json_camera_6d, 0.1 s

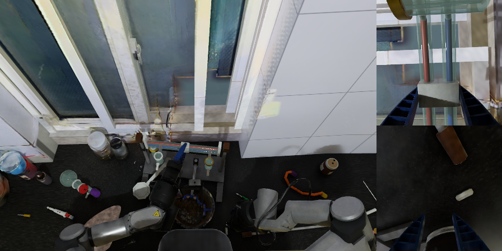R 168 373 1228, -26 37 89, -46 77 -45, 39. L -16 89 1160, 38 -83 41, 2 45 89, 52. Camera 1316, -2 -45 -89
{"right": {"position": [0.168, 0.373, 1.228], "rotation": [0.850, 0.525, 0.030, -0.457, 0.765, -0.454], "gripper": 0.039}, "left": {"position": [-0.016, 0.089, 1.160], "rotation": [0.925, 0.332, -0.185, 0.018, 0.448, 0.894], "gripper": 0.052}}

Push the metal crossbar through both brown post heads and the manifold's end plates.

{"right": {"position": [0.172, 0.402, 1.216], "rotation": [0.948, 0.317, -0.033, -0.295, 0.834, -0.466], "gripper": 0.039}, "left": {"position": [-0.016, 0.089, 1.160], "rotation": [0.925, 0.331, -0.186, 0.019, 0.449, 0.893], "gripper": 0.012}}
